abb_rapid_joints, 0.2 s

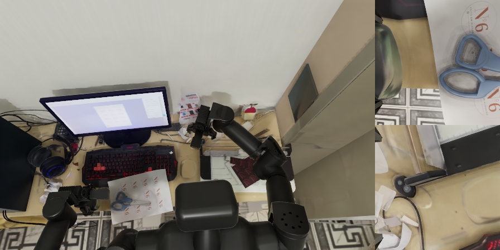R joints -56 -15 59 -68 38 -28 94, 489 -45 80, 0 0 -100, 35 94 0, 107. L joints -112 121 -136 -119 -22 6 -70, 205 504 39, 0 -1 -100, -100 0 0, 93. Camera 28 35 1166, 44 -1 -90, -6 -100 -2
T_ROB_R: MoveAbsJ [-56.1,-15.4,58.7,-67.8,37.5,-27.8,93.9], vmax, fine, tool0;
T_ROB_R: g_MoveTo 106.6;
T_ROB_L: MoveAbsJ [-112.0,120.8,-136.4,-118.8,-22.1,5.7,-69.9], vmax, fine, tool0;
T_ROB_L: g_MoveTo 92.7;

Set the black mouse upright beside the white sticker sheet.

T_ROB_R: MoveAbsJ [-58.1,-15.1,60.7,-63.9,37.6,-37.5,90.0], vmax, fine, tool0;
T_ROB_R: g_MoveTo 71.6;
T_ROB_L: MoveAbsJ [-112.1,120.4,-137.2,-118.4,-22.2,5.9,-69.2], vmax, fine, tool0;
T_ROB_L: g_MoveTo 80.4;
